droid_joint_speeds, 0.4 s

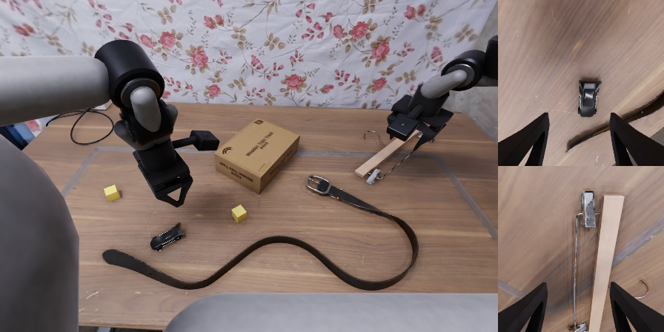R joints -73 57 -69 -76 -15 -29 -70, 527 -323 128, 5 -6 -100, 76 65 0, 54. L joints -63 70 -63 -130 56 78 -21, 369 206 116, -1 -4 -100, -81 -59 3, 52. Torso joints 640. Base. Camera 66 61 503, 70 -1 -71, 0 -100 2

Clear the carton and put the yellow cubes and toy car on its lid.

[-0.21, 0.34, -0.22, -0.45, 0.13, 0.15, 0.02, 0.40, 0.04, 0.24, -0.45, -0.10, 0.39, -0.20, 0.66, 0.40, 0.000, 0.000, 0.000, 0.000]
